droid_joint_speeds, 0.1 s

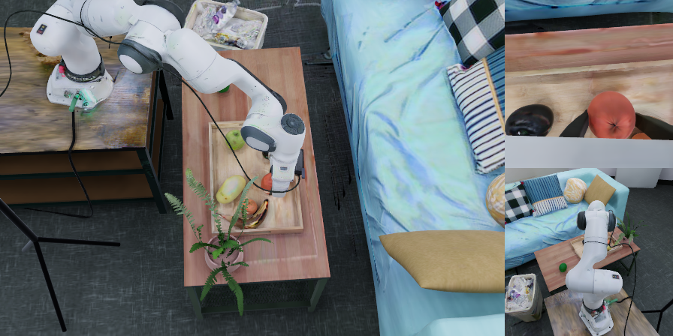R joints -30 57 2 -79 -11 132 28, 609 -347 35, -12 -7 -99, -4 -100 8, 69. Camera 529 -1137 1685, 1 46 -89, 100 -1 0

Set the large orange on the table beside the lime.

[0.01, -0.18, 0.01, -0.06, 0.01, -0.12, 0.00, 0.65]
